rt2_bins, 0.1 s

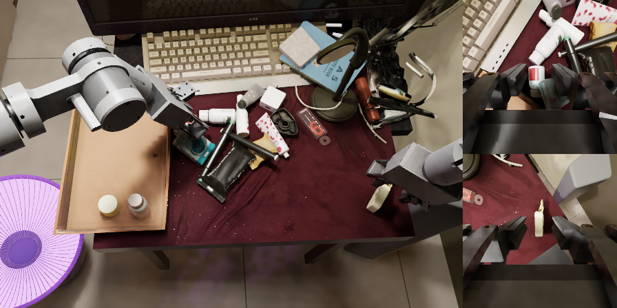R 406 -275 77, 19 -15 -97, -60 -80 0, 42. L 581 95 45, 25 -34 -91, -80 -59 0, 42. Camera 193 61 756, 40 -5 -92, -5 -100 4

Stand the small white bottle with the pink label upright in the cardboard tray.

0 128 128 129 128 128 128 108 128 128 128 128 128 128 107
